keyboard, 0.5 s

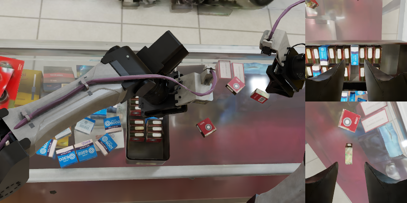R 407 757 375, -45 86 24, 45 -1 89, 44. L 117 747 285, 55 83 1, 1 0 -100, 30. Camera 853, 12 92 37, 99 -13 0

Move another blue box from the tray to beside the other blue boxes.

R> w1 x1
